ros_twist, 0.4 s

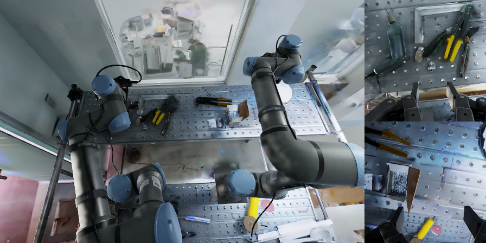R 472 -467 728, 0 0 -100, 17 -98 0, 81. L 366 241 750, 28 -3 -96, -9 -100 0, 42. Camera -117 -4 1531, 46 -2 -89, -4 -100 0

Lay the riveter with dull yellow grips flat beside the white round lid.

right_twist: {linear: {x: 0.171, y: 0.226, z: -0.250}, angular: {x: -0.01, y: 0.01, z: 1.37}}
right_gripper: {position: 0.082}
left_twist: {linear: {x: 0.000, y: 0.000, z: 0.000}, angular: {x: 0.00, y: 0.00, z: 0.00}}
left_gripper: {position: 0.042}
